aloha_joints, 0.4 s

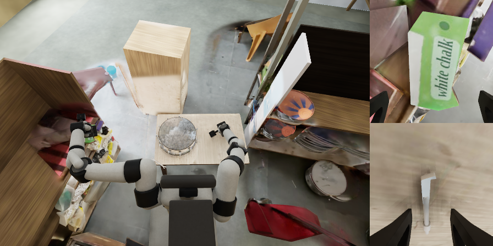R joints -39 21 -52 -40 -53 4 -45, 547 -313 19, 25 -28 -93, 92 36 13, 37. L joints -37 77 -36 -73 76 49 0, 409 609 246, 35 26 -90, 28 -94 -16, 89. Camera -158 27 1344, 51 -2 -86, -1 -100 2
[-0.651, 1.347, -0.623, -1.281, 1.322, 0.849, -0.006, 0.99, -0.689, 0.372, -0.912, -0.701, -0.925, 0.065, -0.782, 0.41]

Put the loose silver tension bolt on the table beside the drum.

[-0.651, 1.347, -0.623, -1.281, 1.322, 0.849, -0.005, 1.00, -0.678, 0.374, -0.903, -0.697, -0.923, 0.054, -0.769, 0.00]
